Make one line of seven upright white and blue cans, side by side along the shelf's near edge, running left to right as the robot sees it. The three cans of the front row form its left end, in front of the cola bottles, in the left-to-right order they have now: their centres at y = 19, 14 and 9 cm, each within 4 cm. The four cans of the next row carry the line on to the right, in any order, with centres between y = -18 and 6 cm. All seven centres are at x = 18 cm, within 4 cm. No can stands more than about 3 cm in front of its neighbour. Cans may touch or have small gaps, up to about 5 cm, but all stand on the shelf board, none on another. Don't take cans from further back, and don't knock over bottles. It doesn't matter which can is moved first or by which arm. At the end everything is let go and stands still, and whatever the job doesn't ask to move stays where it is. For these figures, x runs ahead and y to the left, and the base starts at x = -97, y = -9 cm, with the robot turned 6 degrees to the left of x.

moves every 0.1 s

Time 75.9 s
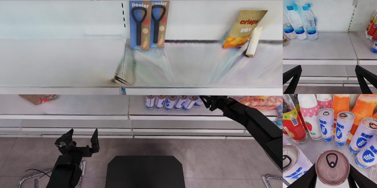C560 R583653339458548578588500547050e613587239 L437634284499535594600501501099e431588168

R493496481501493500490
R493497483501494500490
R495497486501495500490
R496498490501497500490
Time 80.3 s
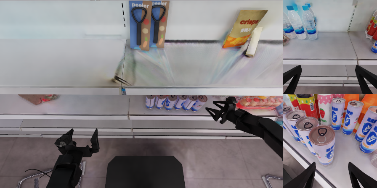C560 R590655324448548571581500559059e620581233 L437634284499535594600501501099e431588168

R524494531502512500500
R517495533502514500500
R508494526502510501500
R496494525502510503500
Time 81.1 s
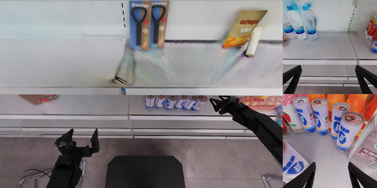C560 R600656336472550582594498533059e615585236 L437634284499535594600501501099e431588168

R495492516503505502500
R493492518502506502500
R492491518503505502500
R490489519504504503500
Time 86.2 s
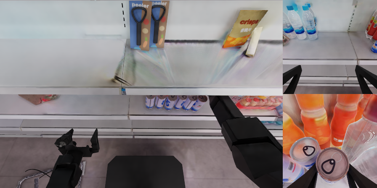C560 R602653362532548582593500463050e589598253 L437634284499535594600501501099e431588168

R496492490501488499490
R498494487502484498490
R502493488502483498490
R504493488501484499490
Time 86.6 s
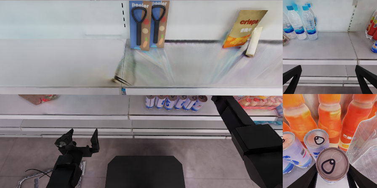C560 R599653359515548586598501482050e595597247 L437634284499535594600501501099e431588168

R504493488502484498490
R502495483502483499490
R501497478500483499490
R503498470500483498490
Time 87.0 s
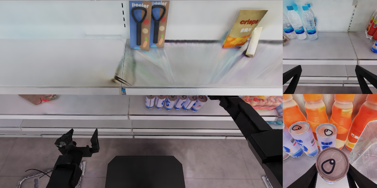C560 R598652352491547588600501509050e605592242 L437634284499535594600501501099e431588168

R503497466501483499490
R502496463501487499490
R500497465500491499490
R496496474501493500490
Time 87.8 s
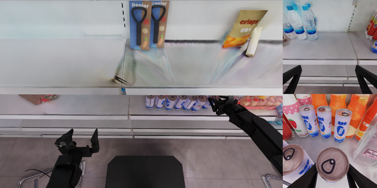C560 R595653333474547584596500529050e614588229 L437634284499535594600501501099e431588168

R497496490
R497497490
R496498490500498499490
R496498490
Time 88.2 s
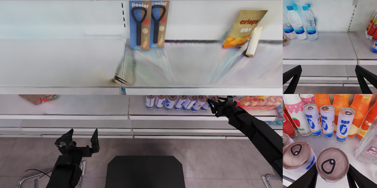C560 R593653331474547584596500530050e614588227 L437634284499535594600501501099e431588168

R498499492
R500500494
R501502495
R501503495
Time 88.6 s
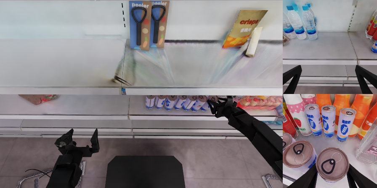C560 R593653331474547584595500530050e614588226 L437634284499535594600501501099e431588168

R502503496
R501501496
R501500497
R500500497
R501500497
R501501497
R502501497
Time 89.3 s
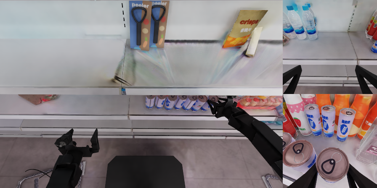C560 R593653330474546585595500530050e614588226 L437634284499535594600501501099e431588168

R502501497
R502501497
R500501498
R499501499
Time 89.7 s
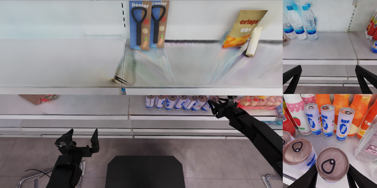C560 R594653330474547584595499530050e614587226 L437634284499535594600501501099e431588168

hold
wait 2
R499501499500499501514
R499501500500499500510
R501501500500500500508
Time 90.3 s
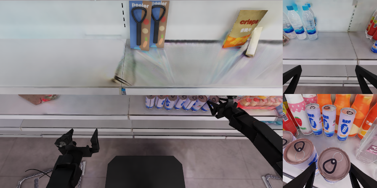C560 R593653330473547584595500531059e614587226 L437634284499535594600501501099e431588168

hold
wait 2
R504500495
R506500489
R508502477
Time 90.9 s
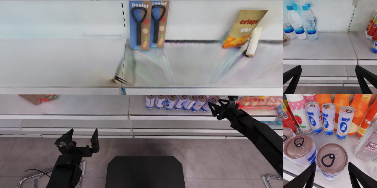C560 R594653328473547584595499531059e615586225 L437634284499535594600501501099e431588168

R506501470
R502498466502500501500
R501496466505500502500
R498498475503499502500
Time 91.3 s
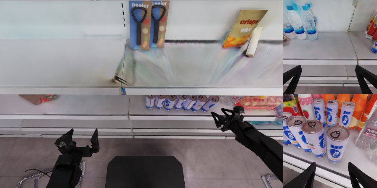C560 R595654313471544585595500532059e618583214 L437634284499535594600501501099e431588168

R493499476504499502500
R489494477509499503500
R489499478506499502500
R486503481503500502500
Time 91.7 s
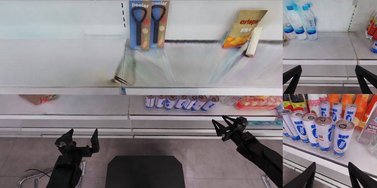C560 R593654304469538587594499534059e618582207 L437634284499535594600501501099e431588168

R483498488504500502500
R478499487504499503500
R481500487503500503500
R488501493
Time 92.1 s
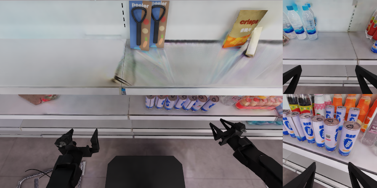C560 R589653300468533589594498534059e616583203 L437634284499535594600501501099e431588168

R488500495
R488499497
R486500495
R486500495
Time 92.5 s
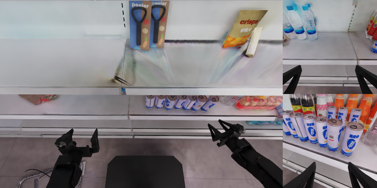C560 R586653299469532589594499534059e615583202 L437634284499535594600501501099e431588168

R488501495501499501500
R488500496
R490501496
R491500497
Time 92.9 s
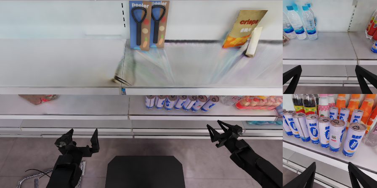C560 R584653298468531590594498534059e614584201 L437634284499535594600501501099e431588168

R493501498
R494500499
R495500499
R494500499
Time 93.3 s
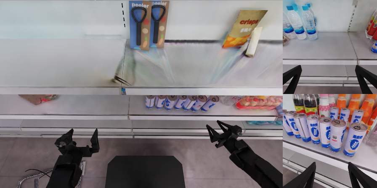C560 R583653297468531590594498534059e614584200 L437634284499535594600501501099e431588168

R496501499
R498501499
hold
hold
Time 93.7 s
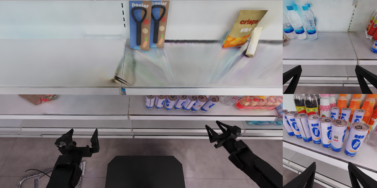C560 R583653297468531590594499534059e613584200 L437634284499535594600501501099e431588168

hold
hold
hold
hold
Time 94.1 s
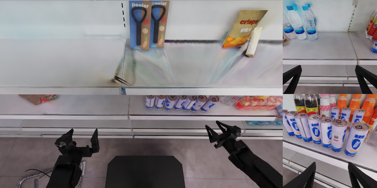C560 R583653297468531590594499534059e613584200 L437634284499535594600501501099e431588168

hold
hold
hold
hold
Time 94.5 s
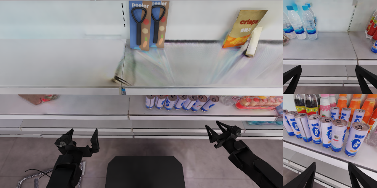C560 R583653297468531590594499534059e613584200 L437634284499535594600501501099e431588168

hold
hold
hold
hold
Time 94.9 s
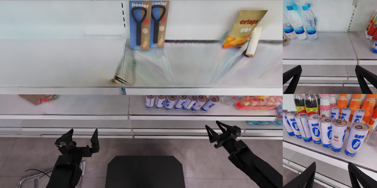C560 R583653297468531590594499534059e613584200 L437634284499535594600501501099e431588168

done
